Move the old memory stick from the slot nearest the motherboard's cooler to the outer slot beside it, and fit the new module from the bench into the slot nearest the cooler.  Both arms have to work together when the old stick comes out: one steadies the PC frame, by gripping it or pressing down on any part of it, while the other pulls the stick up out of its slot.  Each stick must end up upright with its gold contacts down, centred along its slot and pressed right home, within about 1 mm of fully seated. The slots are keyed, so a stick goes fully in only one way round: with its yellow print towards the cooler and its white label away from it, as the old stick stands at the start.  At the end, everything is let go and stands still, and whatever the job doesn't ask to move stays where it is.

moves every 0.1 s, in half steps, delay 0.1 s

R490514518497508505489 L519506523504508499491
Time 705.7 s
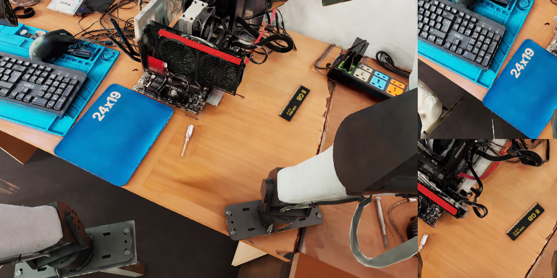C560 R544562350492590544598499518098 L425565329492590544598500518098

R480530534494516509489 L541512544509518498491
R472542551491522512494 L558518562513524499495
R475536546493518511500 L542512551511518496500
R477532548495520511489 L541510554513518497490
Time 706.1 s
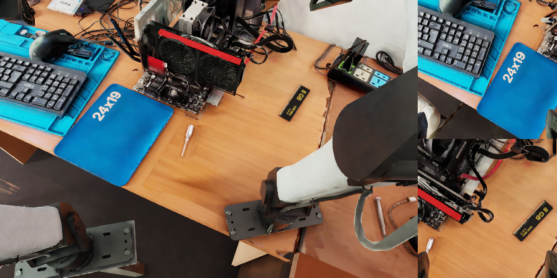C560 R542566353492591540599504513088 L431567334496588547600501508089

R474532551497524514489 L547510562515520495490
R468540558496526516494 L560518571515524495495
R475534548497520512500 L548514558512520494500
R475534548495520511489 L546510560514518493491
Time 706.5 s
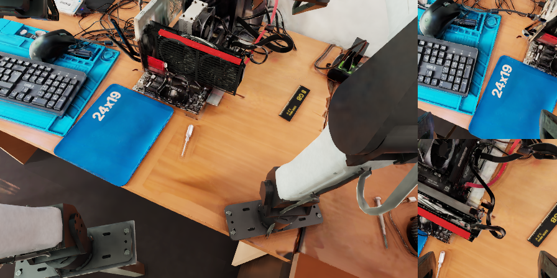C560 R538572360490592537600510502077 L438570342501586552600500497079

R472532551497522514489 L551508563514520493491
R466538560494526515494 L562514572516526493495
R472528549497520512500 L551512557512522494500
R470524551499520514489 L548514558513522495490
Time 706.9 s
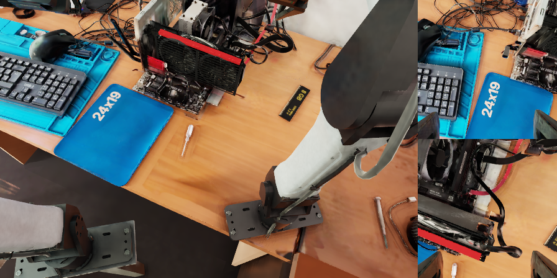C560 R535579367489594533598515490067 L446572351508583556599499487071

R469520554501522515489 L554510561515524495490
R463526563498524516495 L567514573517530496495
R466520552499518514500 L553512557513524495500
R464522551498520516489 L550514559513524495491
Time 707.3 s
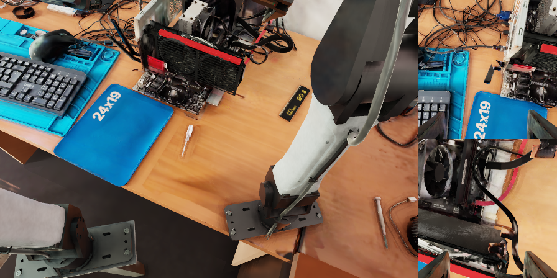C560 R532585373488595530596519479056 L453574359516579559597498476061

R463522553500522518489 L554512561515524495491
R457528562500522518494 L562516570515528495495
R454542565496520519490 L566528572513526497500
R455550564496518519490 L559532573513524497500
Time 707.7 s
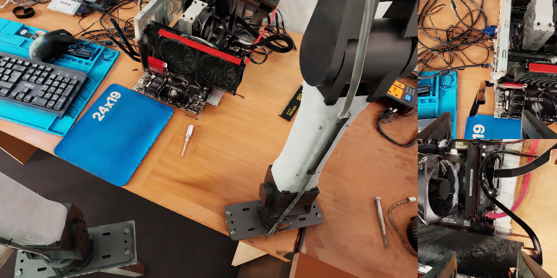C560 R528591380486595528592523468044 L461578368523576560594498466052

R458542556496514518495 L549524564513518497500
R462548551496508516492 L543528563513514497494
R460552550498504516492 L539536564511510496494
R464546543499500514500 L532534557509508498500
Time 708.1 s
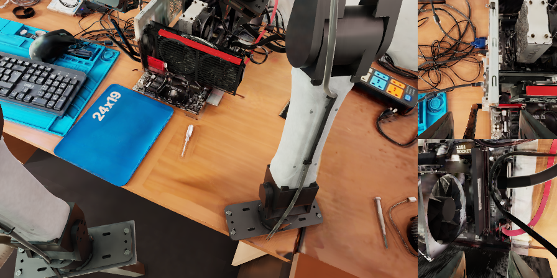C560 R524601387482595525587527460031 L467585377528575561591499460048

R465546535499498512495 L529538552507506497500
R469540530500496510495 L526534547507504497500
R471534526502496509500 L525528545507502497500
R474532523500496508500 L522526540
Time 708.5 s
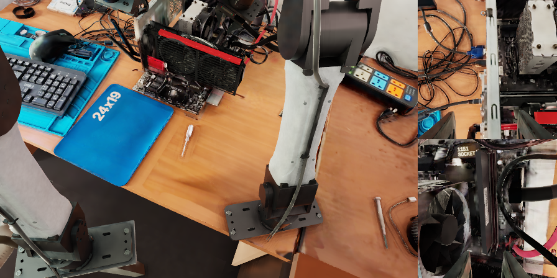C560 R522609391478595523586530458025 L471592384529574561590500457047

R478524517501496506500 L516518530
R479526512499496506500 L509504523
R479524510499496506500 L507494516
R482526508499496504500 L505492513
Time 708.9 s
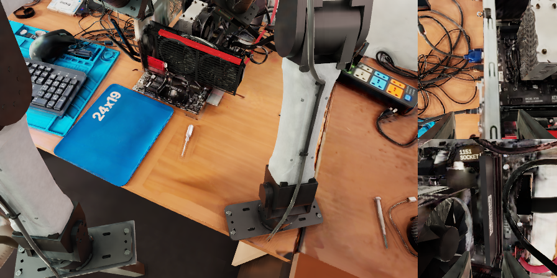C560 R520612394476594522585531458025 L472596387530574561590500457047

R482528506497496503500 L506494512
R483530502497496503500 L506494510
R484532500495496503500 L506494510
R484530500495496503500 L505496507
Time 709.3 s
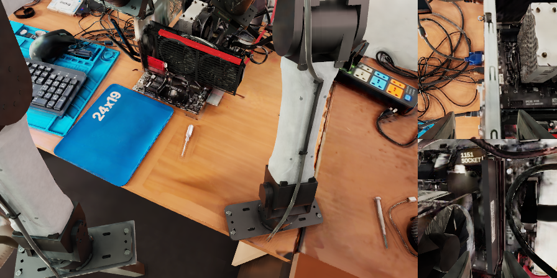C560 R520614395476594523585532459025 L473595388530573562590500457047

R484526498495496503500 L501496506
R484522498497496503500 L500496502
R484516498
R486516497
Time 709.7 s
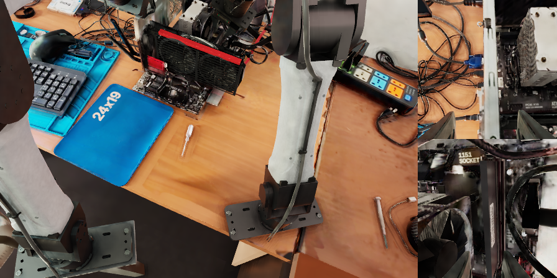C560 R520616395475594522585532459025 L473595388530572562590500457047

R487514495
R487514495
R487514495
R490510498
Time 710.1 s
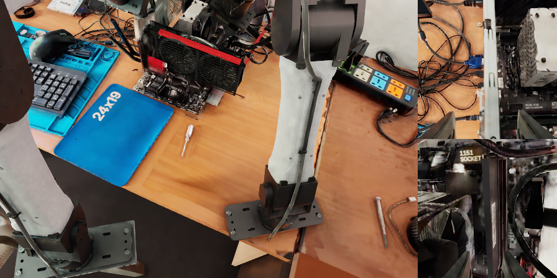C560 R519617395474594522585533459025 L473595389530572562590500457047

R497506497
hold
hold
hold
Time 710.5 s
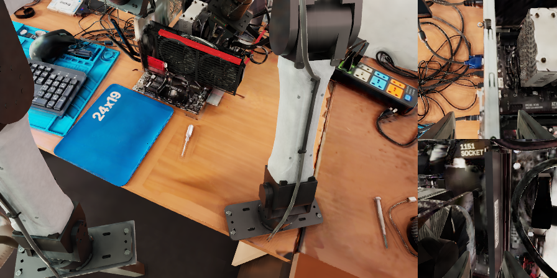C560 R518618395473594521585533460025 L473595389530572562590500457047

hold
R499510504500498500500 L504512509
R498522508500496500500 L509524516500498500500
R496530509 L513532524
R496532507500496500500 L515534524500496500500
R497524505 L514526522
R497514505 L512514521
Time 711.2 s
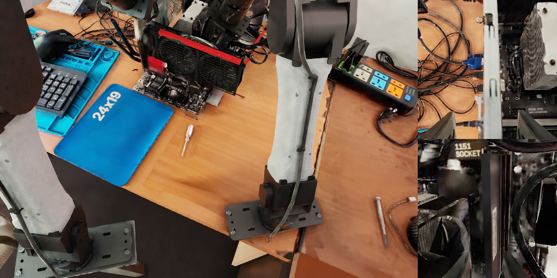C560 R517622395473594520586533461025 L475600391529573562591499458047

R497512505 L508510518
R497512505 L508508518
R497512503 L508508512
R498514502 L506506510502498498492
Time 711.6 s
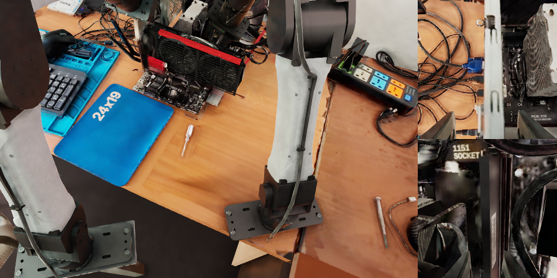C560 R517624396473594520586533461025 L475602393528573562591500459047

R498518500 L507502506502498498492
R498516500 L505502503
R498510502 L505502503500500500479
R497504503 L504504501500500500479
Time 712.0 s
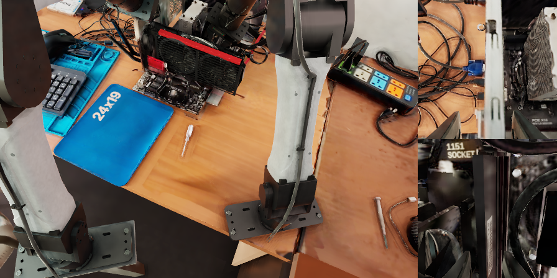C560 R517626396473594520586533461025 L476602394528572563591500459034

L504504501500500500489
L502504500
hold
L500506500
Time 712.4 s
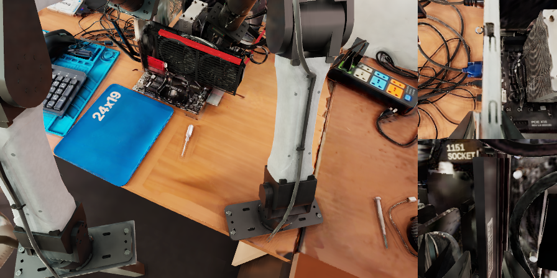C560 R517626396473594520586533461025 L476602394528572564591500459018

L500506498498500500481
L498504498498500500481
L498502498498500500495
hold
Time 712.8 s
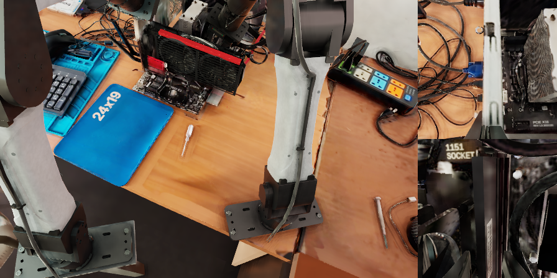C560 R517627396473594520586533461025 L476602395528572564591501459003

L500502498
L501502496
hold
L500502498
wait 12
R504500499
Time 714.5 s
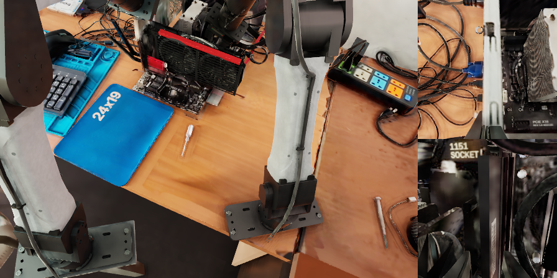C560 R517626396473594520586533462025 L476602395528572563591501459002

R504500499
R504500499
R504500499
R504500499
R504500499
R504500499
R504502499
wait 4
R502502498500500500482
R502502498500500500482
R500502498500500500485
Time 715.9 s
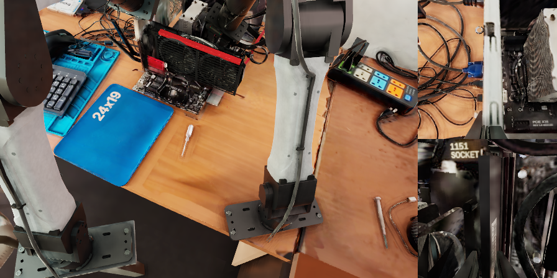C560 R517626396473594520586533462012 L476602395528572563591500459002

R500502500500500500492
R500502500500500498493
R500502500500500500493
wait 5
R500498500
R498496500
R498490500
R496486501
R498480502
R496476501
R496470501
R496464501
R498460502
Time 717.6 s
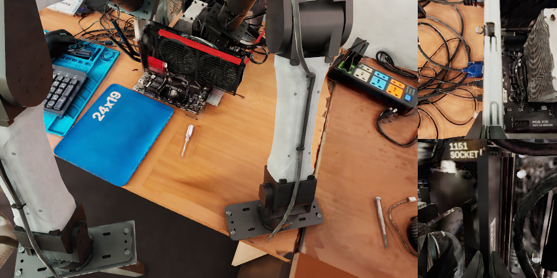C560 R517626396473594520586533462008 L476602395528572563591500459003

R498454502
R498456502
R496456501
R498458502
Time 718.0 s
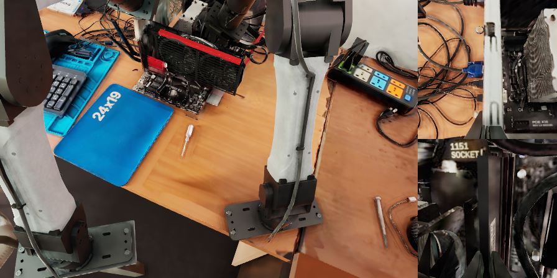C560 R517626396473594519586533462008 L476602395528572563591500459003

R496464501
R496466501
R498466502
R498470502
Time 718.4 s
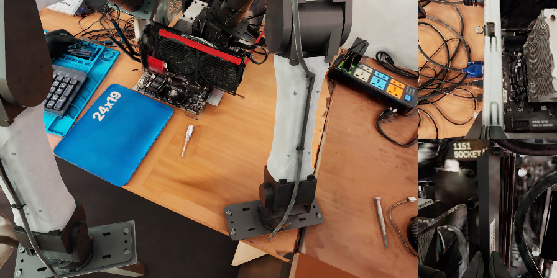C560 R517624396473594519586533462008 L476602395528572563591500459003

R498476502
R497480503
R497482503
R497486505
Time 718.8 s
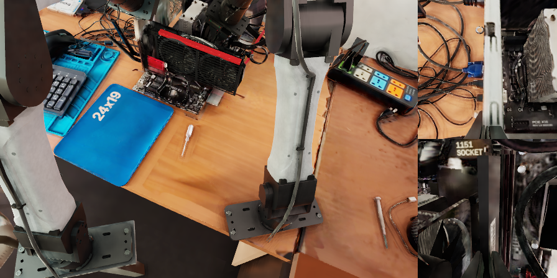C560 R517622396473594518586532461008 L476602395528572563591500459003

R497492503
R497500503
R498502502
hold
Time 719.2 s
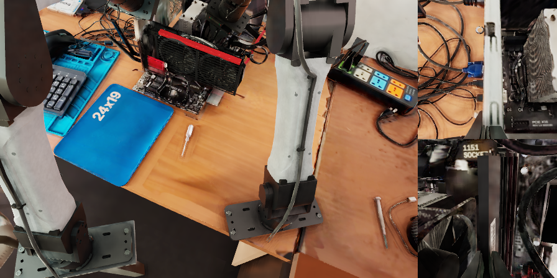C560 R516620396473594520586533462008 L476602395528572563591500459003

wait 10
R505504497
R509504496
R512506494500500498493
R516506493
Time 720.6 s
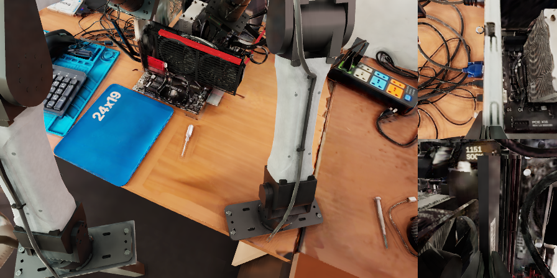C560 R516620397472594521586534462008 L476602395528572563591500459003

R520506492
R522504493
R518502494
R518502494
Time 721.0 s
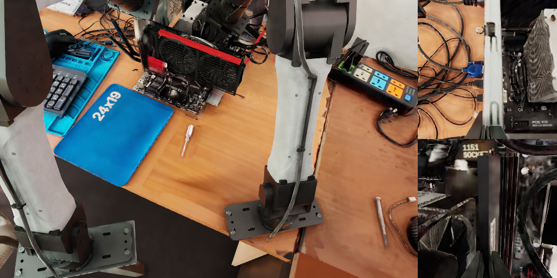C560 R517621396473594521587533463008 L476602395528572563591500459003

R515502495
R515502495
R513502495
R513502495
R511502496
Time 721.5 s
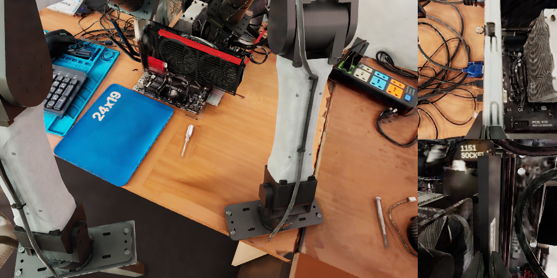C560 R518621396473594521587533463008 L476602395528572563591500459003

R507502497
hold
hold
hold
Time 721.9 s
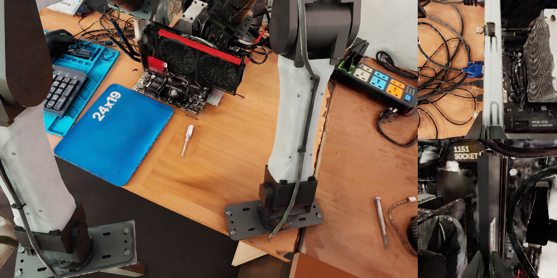C560 R519621395473594520587533463008 L476602395528572563591500459003

hold
R500502500
R500504500
R500508500
R500508500
R500510500
R500508502
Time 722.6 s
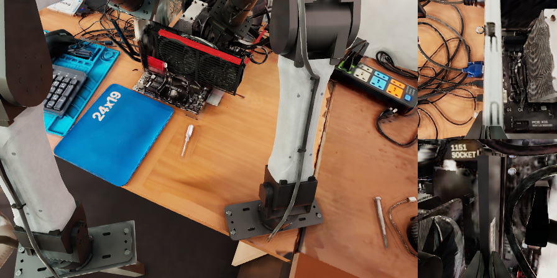C560 R519622395473594520587533463008 L476602395528572563591500459003

R500510502
R500510502
R500512500
R500512500
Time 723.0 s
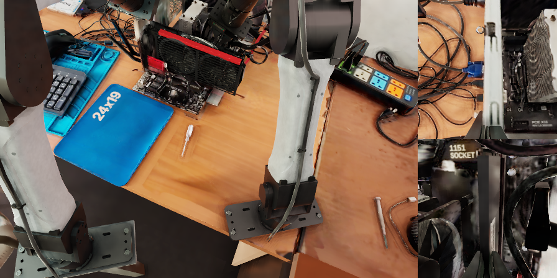C560 R519623395473594521587533463007 L476602395528572563591500459003

R500510502
R500508500
R500508500
R500506500
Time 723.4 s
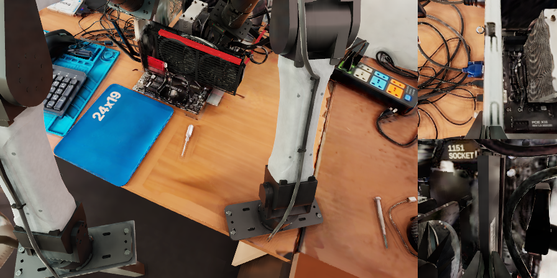C560 R519624395473594521587533463007 L476602395528572563591500459003

R500506500
R498506500
R498506500
R500504500
R500506500
R500506500
R498506500
R500506500
R500504500
R498504500
R498504500
R500504500
R500504500
R498504500
R500504500
R500504500
R500504500
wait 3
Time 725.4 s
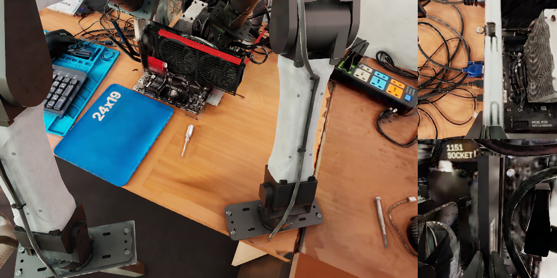C560 R519624395473594521587533463007 L476602395528572563591500460003

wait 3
R500502498498500498493
R501508496
R501512494497500495493
R504514493495502495493
R506518491493502494493
R507522489491502494493
R505526487490502491493
R506530483490502491493
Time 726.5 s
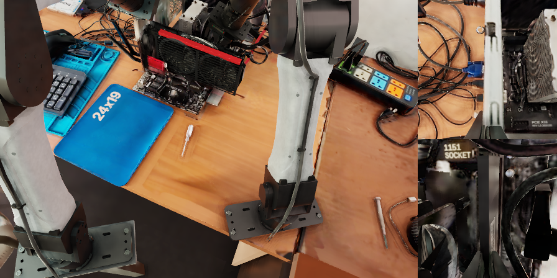C560 R519625395473594520587532462007 L476602395528572563591500460003

R506532481488502491493
R506536481488502491493
R507538479488502491493
R507540477486502491493
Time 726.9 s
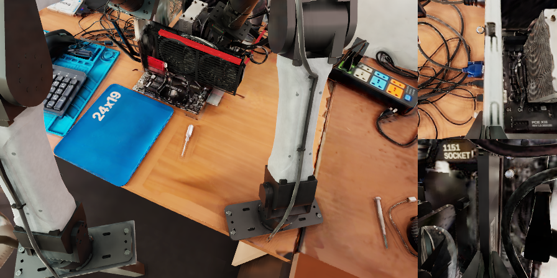C560 R519625395474594520587532462007 L476602395528572563591500460003

R508542475486502491493
R508544475484502488493
R506548473484502488493
R507550471484502488493
R509552471484502488493
R509548469484502490493
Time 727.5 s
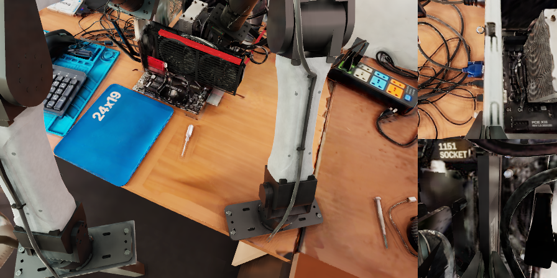C560 R519626395474595519587531462007 L476602395528572563591500460003

R507548469482502490493
R507550469482502490493
R509550469482502490493
R509548469482502490493
R509544471486502491493
R508540475487502493493
R506530481491502494493
R505520489495502495493
R504514493498502498493
R502506498500500498493
R502506498500500498508
R502508498
R503508497
R502508498
